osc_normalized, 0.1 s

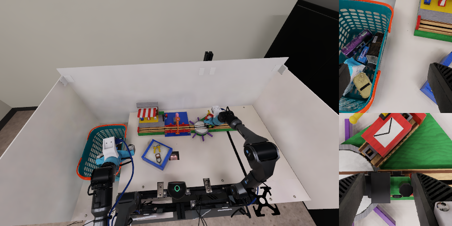R 432 -256 79, 42 0 -91, -1 -100 -1, 53. L 213 326 225, 70 12 -71, 17 -99 1, 90. Camera -68 77 866, 62 -3 -79, -7 -100 -1

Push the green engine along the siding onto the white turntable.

[0.001, 0.035, 0.003, 0.000, 0.000, 0.000, -0.12, 0.000, 0.000, 0.000, 0.000, 0.000, 0.000, -0.94]
